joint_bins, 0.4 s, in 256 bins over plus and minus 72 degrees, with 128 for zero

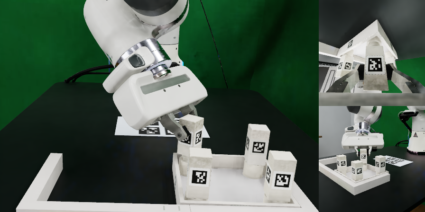R joints -20 25 14 -132 97 147 -105, 529 0 86, 45 55 -71, -77 64 1, 30. Camera 1087 -109 289, -95 10 -28, 9 99 5

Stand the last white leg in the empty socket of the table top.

128 128 128 128 128 128 128 91
